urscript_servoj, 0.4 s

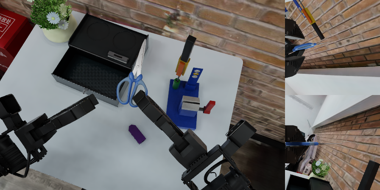R joints 5 -26 21 -136 -99 28 -9, 352 90 276, 42 90 9, 40 -10 -91, 7. L joints 53 26 26 -138 90 21 -40, 304 196 261, 69 -67 29, -54 -20 82, 39. Camera 174 15 771, 35 14 -93, 38 -93 0
servoj([0.0903, -0.4600, 0.3692, -2.3666, -1.7251, 0.4859, -0.1558]) # right
rq_move(239) # right
servoj([0.9166, 0.4574, 0.4455, -2.4043, 1.5708, 0.3752, -0.6937]) # left
rq_move(163) # left

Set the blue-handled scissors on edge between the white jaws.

servoj([0.0914, -0.4596, 0.3709, -2.3689, -1.7232, 0.4858, -0.1557]) # right
rq_move(255) # right
servoj([0.8723, 0.3749, 0.2336, -2.3582, 1.7391, 0.4035, -0.6344]) # left
rq_move(165) # left
